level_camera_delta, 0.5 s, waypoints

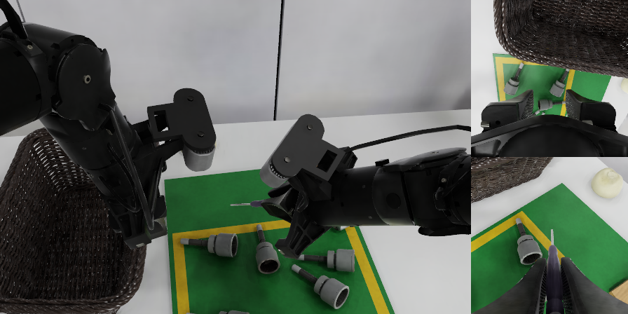R 49 443 367, -57 66 49, 54 -15 83, 10. L -91 411 327, 18 97 17, -25 -12 96, 40. Camera 583, 0 71 71, 100 0 0

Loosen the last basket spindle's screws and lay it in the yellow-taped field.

R479522464487489502490 L503499501501501499499
